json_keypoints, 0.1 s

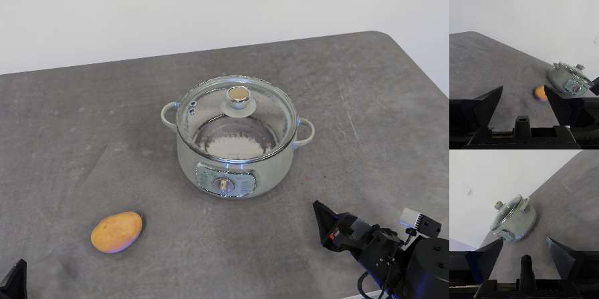R 234 -256 112, 94 22 -25, 0 -75 -66, 88. L 232 263 114, 94 -22 -26, -9 -89 44, 88. Camera -10 -23 612, 63 -13 -76, -20 -98 0
{"right": {"points": [120.8, -283.0, 142.6, 233.9, -216.0, 147.9, 233.6, -296.8, 76.2]}, "left": {"points": [119.2, 289.6, 144.7, 227.0, 214.4, 137.6, 237.1, 310.9, 90.2]}}

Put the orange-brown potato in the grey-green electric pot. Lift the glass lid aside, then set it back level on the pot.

{"right": {"points": [136.8, -277.6, 162.8, 247.1, -205.8, 160.4, 248.7, -291.7, 95.0]}, "left": {"points": [130.5, 288.9, 154.4, 227.1, 201.1, 137.9, 249.5, 299.3, 99.3]}}
